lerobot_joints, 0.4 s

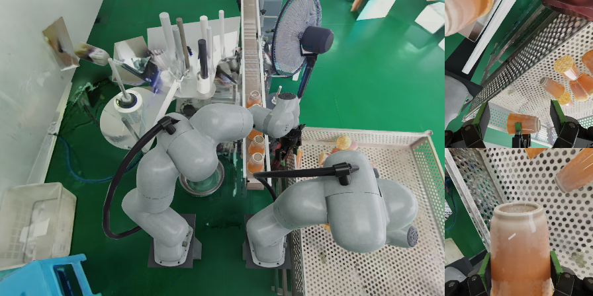R joints -148 3 56 -156 21 135 -78, 45 -526 49, 32 31 -90, -45 -78 -43, 74. L joints -35 23 -20 -108 -19 126 -81, 302 -323 157, -34 -19 -92, 63 -77 -7, 83. Camera -162 -27 1178, 45 1 -89, 1 -100 -1
{"right_j1.pos": -148.3, "right_j2.pos": 2.9, "right_j3.pos": 55.9, "right_j4.pos": -155.8, "right_j5.pos": 21.4, "right_j6.pos": 135.4, "right_j7.pos": -78.2, "right_grip.pos": 84, "left_j1.pos": -34.9, "left_j2.pos": 23.0, "left_j3.pos": -20.0, "left_j4.pos": -107.9, "left_j5.pos": -19.3, "left_j6.pos": 125.6, "left_j7.pos": -81.2, "left_grip.pos": 95}

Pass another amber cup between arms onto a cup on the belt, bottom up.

{"right_j1.pos": -137.3, "right_j2.pos": -10.9, "right_j3.pos": 52.0, "right_j4.pos": -157.0, "right_j5.pos": 38.1, "right_j6.pos": 123.4, "right_j7.pos": -105.3, "right_grip.pos": 45, "left_j1.pos": -31.9, "left_j2.pos": 29.6, "left_j3.pos": -23.7, "left_j4.pos": -99.5, "left_j5.pos": -26.5, "left_j6.pos": 119.7, "left_j7.pos": -73.4, "left_grip.pos": 95}
